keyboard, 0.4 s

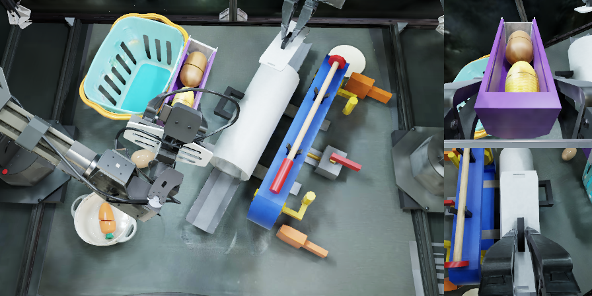R 129 637 493, -35 67 -65, -88 1 48, 9. L -84 627 333, 15 30 94, 91 33 -25, 58. Camera 855, -1 93 36, 100 1 0

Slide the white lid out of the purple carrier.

R> x9 L> a37 f3 w28 i2 e2 j11 x41
